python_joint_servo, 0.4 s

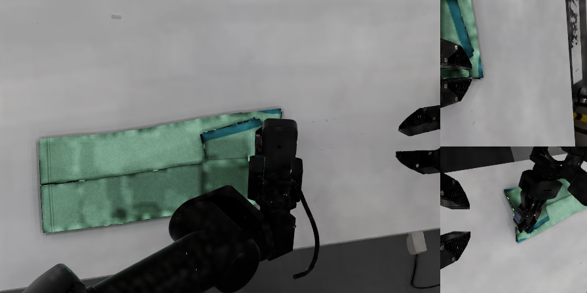R joints -11 -86 39 -111 -39 16 38, 364 -314 166, 21 53 -82, 93 -37 0, 31. L joints -32 3 -79 -70 64 9 53, 449 -140 33, 72 -20 -67, -24 -97 4, 11. Camera 139 8 1161, 26 -4 -96, -17 -99 0
right.servo_j([-0.189, -1.504, 0.674, -1.937, -0.678, 0.271, 0.661])
right.gripper.move(0.031)
left.servo_j([-0.560, 0.053, -1.376, -1.219, 1.112, 0.152, 0.917])
left.gripper.move(0.011)

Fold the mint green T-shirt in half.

right.gripper.move(0.032)
left.servo_j([-0.571, 0.080, -1.371, -1.287, 1.139, 0.182, 0.952])
left.gripper.move(0.000)
